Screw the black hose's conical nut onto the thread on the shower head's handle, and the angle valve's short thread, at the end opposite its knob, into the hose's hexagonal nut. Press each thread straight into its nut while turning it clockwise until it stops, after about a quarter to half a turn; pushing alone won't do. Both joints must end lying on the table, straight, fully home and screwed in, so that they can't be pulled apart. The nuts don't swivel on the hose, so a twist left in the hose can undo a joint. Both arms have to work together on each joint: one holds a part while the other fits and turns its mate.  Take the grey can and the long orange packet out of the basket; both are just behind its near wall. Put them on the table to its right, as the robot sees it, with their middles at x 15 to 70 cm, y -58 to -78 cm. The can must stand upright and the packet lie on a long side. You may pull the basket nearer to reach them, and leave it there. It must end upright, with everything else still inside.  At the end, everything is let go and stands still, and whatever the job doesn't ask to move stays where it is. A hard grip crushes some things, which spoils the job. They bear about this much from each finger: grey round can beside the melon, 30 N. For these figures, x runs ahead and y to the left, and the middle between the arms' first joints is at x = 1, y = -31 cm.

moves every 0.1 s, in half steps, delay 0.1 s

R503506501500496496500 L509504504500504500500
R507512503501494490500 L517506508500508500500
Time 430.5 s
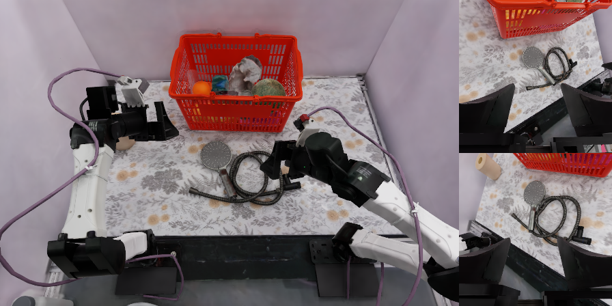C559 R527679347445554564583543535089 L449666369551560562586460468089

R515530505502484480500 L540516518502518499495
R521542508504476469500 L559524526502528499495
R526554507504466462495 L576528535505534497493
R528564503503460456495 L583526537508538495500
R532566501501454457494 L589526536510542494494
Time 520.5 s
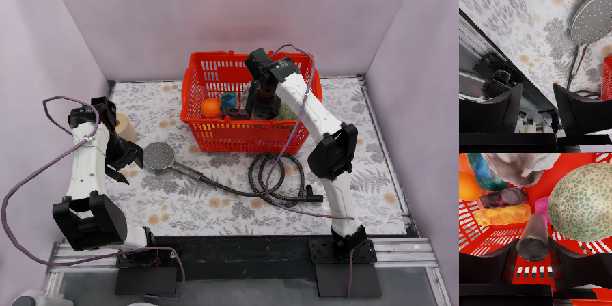C559 R520691401496592539597514478053 L421691345490600500550504587059

R530344481524484530500
R560334467529486520500
R548364467526488512500
R559370463528490506500
R577384461527492497500
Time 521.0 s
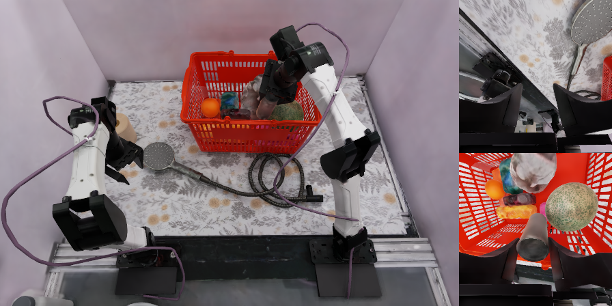C559 R528670401482585549595528486053 L421691345490600500550504587059

R599388458528494492500
R604392458529496489500
R603398461529500486500
R591414461525500484500
R564444471518500487500
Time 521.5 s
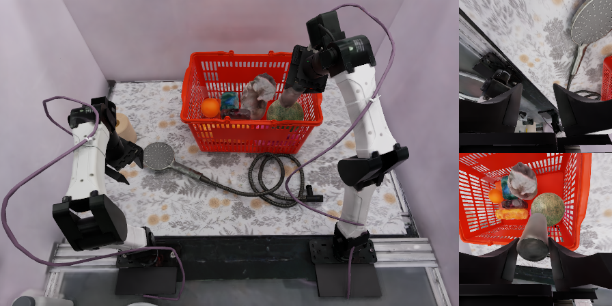C559 R547652395486578561596525490053 L421691345490600500550504587059

R566456473515500486500
R577454472516502485500
R590448467518504484500
R576452471516504485500
R575466469514506484500
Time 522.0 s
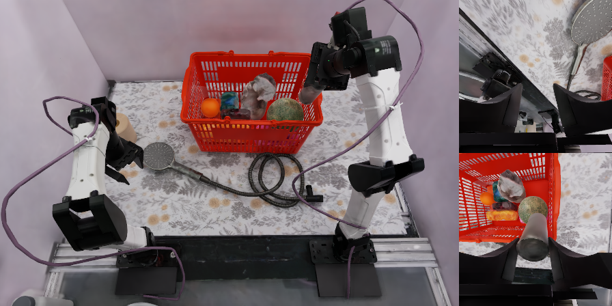C559 R560646392492575566598519490053 L421691345490600500550504587059

R581484470508506483500
R588496468505506482500
R570486479510506486500
R561498485510504489500
R554512487506502491500
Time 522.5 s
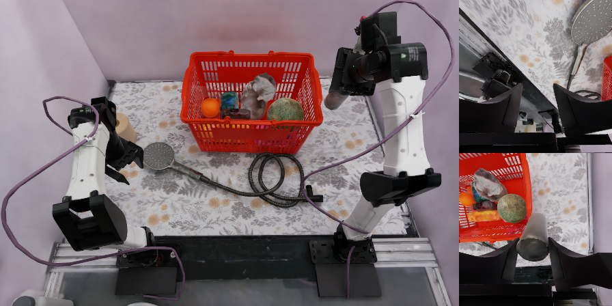C559 R574648387502577564598510485053 L421691345490600500550504587059

R561534488502504492500
R547518496504504495500
R537524498505502497500
R531532500504500500500
R532554494498500501500
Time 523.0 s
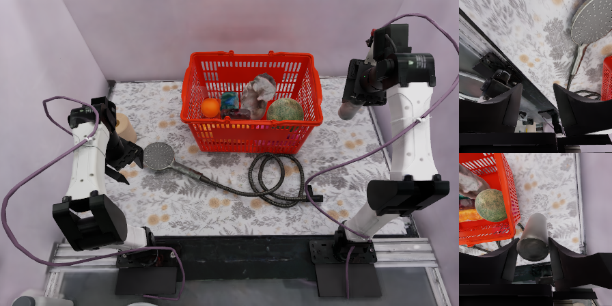C559 R584656384507581558598505481053 L421691345490600500550504587059

R527538497
R524538501503500501500
R522542501504500502500
R523558495501500502500
R518544498
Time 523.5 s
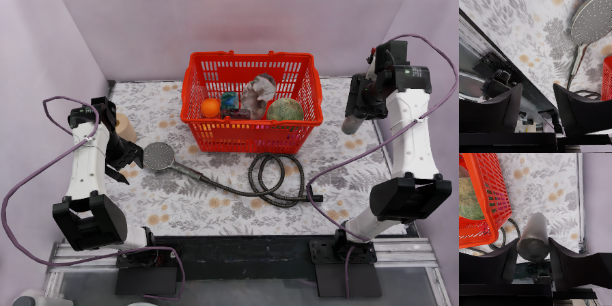C559 R590671380507587548597504478053 L421691345490600500550504587059

R519544500504500502500
R518546503504500502500
R521560499500502504500
R516548499
R519552500502502503500
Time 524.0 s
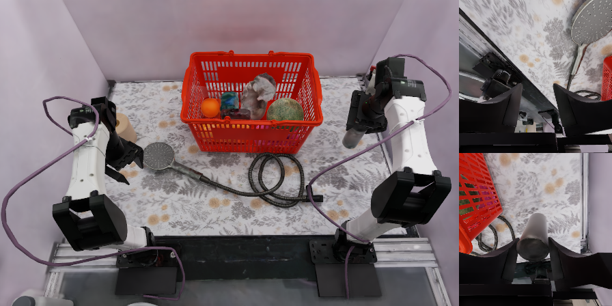C559 R595685377507591540597504475053 L421691345490600500550504587059

R517556501502500503500
R518570498499500503500
R512554500
R512558504501500502500
R510560508
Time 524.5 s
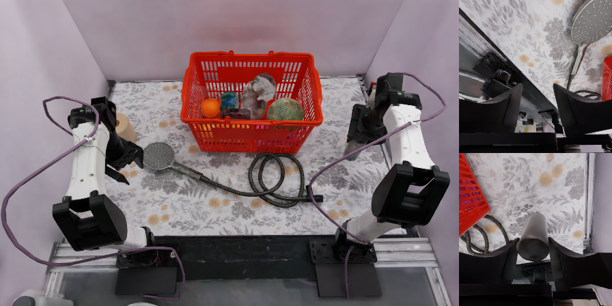C559 R599696375506593535596504473053 L421691345490600500550504587059

R510568505501500502500
R506554506
R505544511
R501536513508498502500
R499536510508500502500
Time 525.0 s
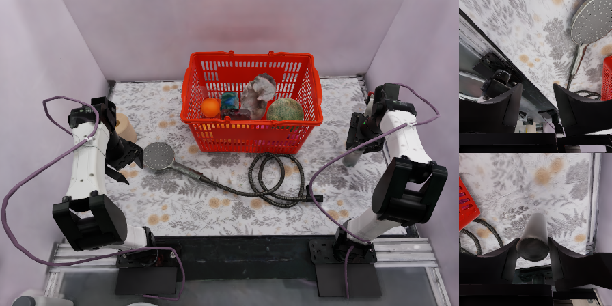C559 R601706375506594533596504472053 L421691345490600500550504587059

R497534507506500501500
R495528508
R498526508
R499526506
R498526504
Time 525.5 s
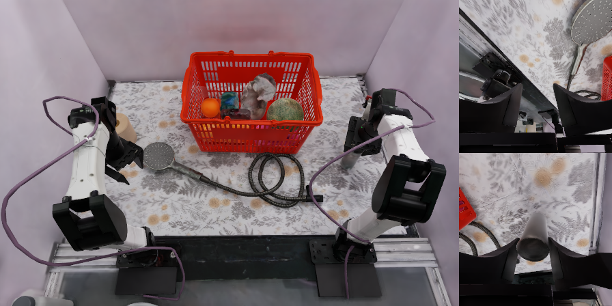C559 R601711375506594534596504472053 L421691345490600500550504587059

R498526504
R498520504
R498514504
R497510502
R497508502
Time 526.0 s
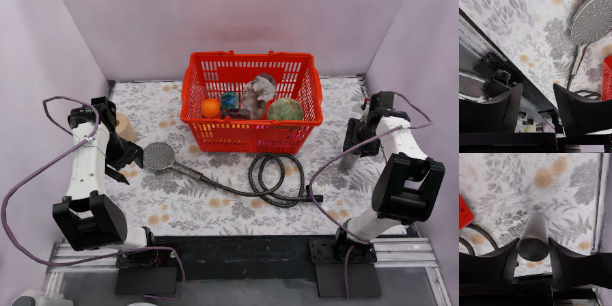C559 R601713376506594534596504472053 L421691345490600500550504587059

R497508499
R497510499
R497508499
hold
R499496503
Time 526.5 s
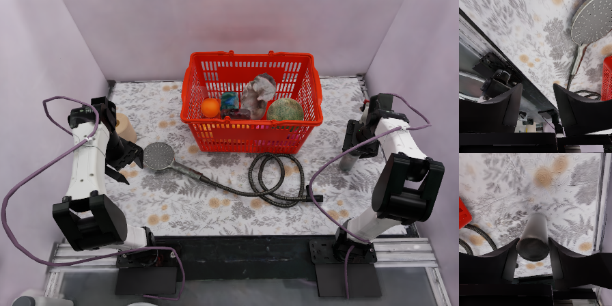C559 R601715375506594534596504472053 L421691345490600500550504587059

R499494503
R497496499
R499496498
R499496498
R499496498
R499496498
R499496498
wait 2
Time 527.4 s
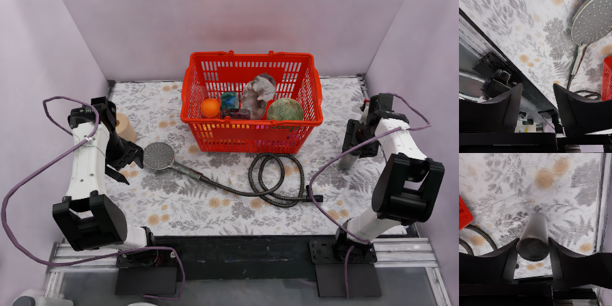C559 R601715376506593536596505472053 L421691345490600500550504587059

hold
hold
hold
R502502499500500500519
R502502499500500500519
R500500500500498500515
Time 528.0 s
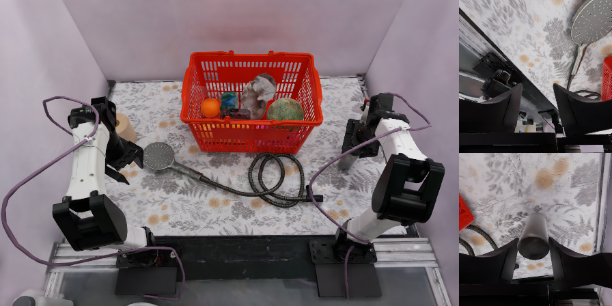C559 R601714376506593536596505472062 L421691345490600500550504587059

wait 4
R502486499
R501472497
R498442497
R495416496500494500500
R487394501504484502500
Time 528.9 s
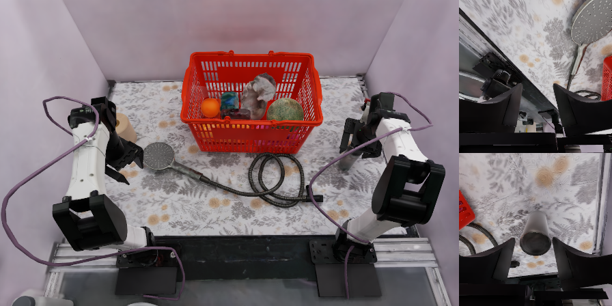C559 R600710376505593536596506472071 L421691345490600500550504587059

R477392498502476503500
R461398494502464506500
R449404494500454507500
R437406497503446508500
R427408501503440508500
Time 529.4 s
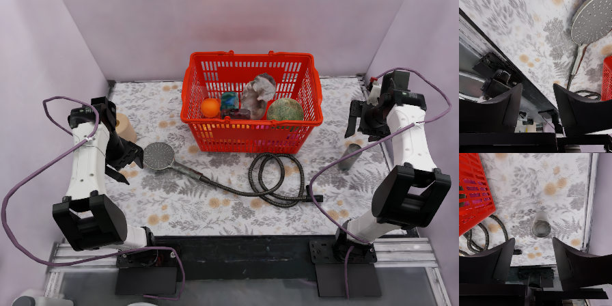C559 R597690378498590543599508486071 L421691345490600500550504587059

R425416505503438508500
R424426508503438508500
R421438510503438508500
R419446511502440506500
R414454517503440505500
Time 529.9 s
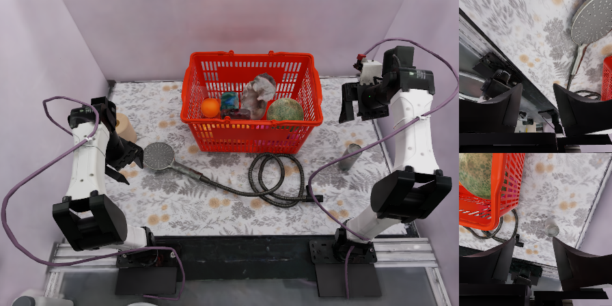C559 R586672382481585548597510520071 L421691345490600500550504587059

R411460523505440504500
R431480515502456503500
R429490519502456503500
R425494524503456501500
R432494527504462502500
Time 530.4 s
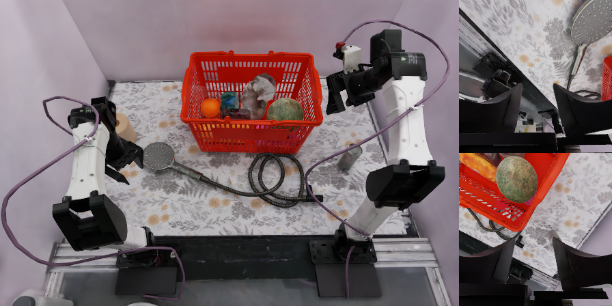C559 R573664387467582546588509547071 L421691345490600500550504587059

R423502532506460501500
R420510531504458502500
R424508534506462501500
R416516539505460504500
R415524537505460504500
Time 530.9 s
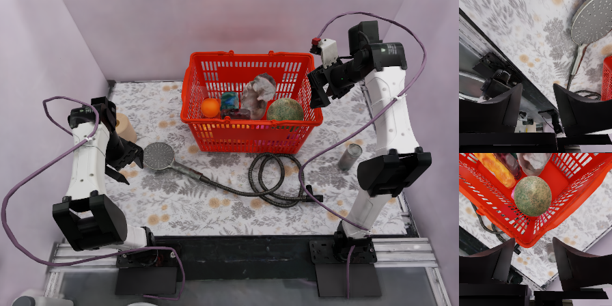C559 R561664393457580542575506566071 L421691345490600500550504587059

R414524540506460506500
R409530543508458505500
R407532547509460506500
R405536548511460507500
R426526537509468506500
